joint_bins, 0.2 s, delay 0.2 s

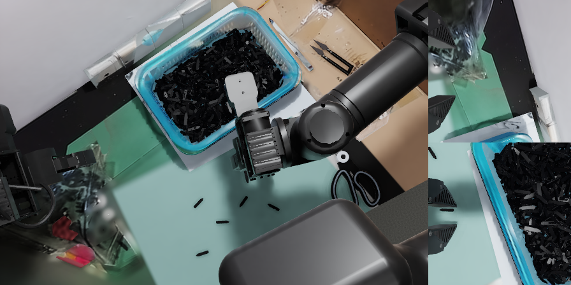R joints -73 -45 103 -141 -148 -25 -83, 249 -81 60, 2 1 -100, -23 -97 -1, 26. L joints -61 73 -59 -114 153 58 68, 387 232 138, 15 -17 -97, -17 -97 15, 70. Camera 155 51 1010, 17 -9 -98, -46 -89 0

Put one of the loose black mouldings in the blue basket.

121 131 135 128 123 123 133 60 128 128 128 128 128 128 128 165
